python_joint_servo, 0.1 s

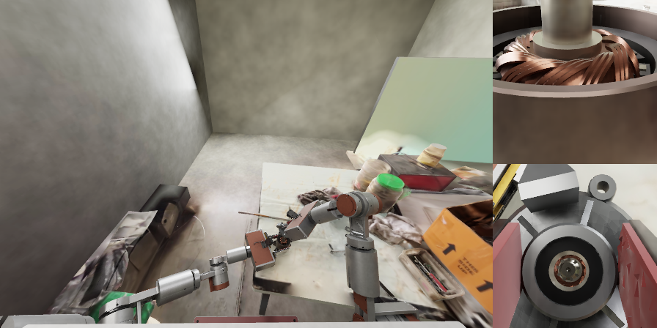R joints 120 -94 -91 -106 19 114 -34, 449 -172 180, 33 36 -87, 73 -69 0, 29. L joints -102 -99 154 -51 25 -24 -28, 448 -168 55, 29 -95 -8, -96 -29 0, 61. Torso joints 84. Base. Camera 58 -2 801, 80 0 -61, -1 -100 0
right.servo_j([2.098, -1.640, -1.583, -1.855, 0.329, 1.988, -0.585])
right.gripper.move(0.029)
left.servo_j([-1.775, -1.728, 2.680, -0.886, 0.435, -0.426, -0.496])
left.gripper.move(0.061)
torso.move(0.084)
base.move(0.000, 0.000, 0.000)

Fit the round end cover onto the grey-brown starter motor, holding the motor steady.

right.servo_j([2.094, -1.637, -1.585, -1.854, 0.330, 1.985, -0.585])
right.gripper.move(0.000)
left.gripper.move(0.020)
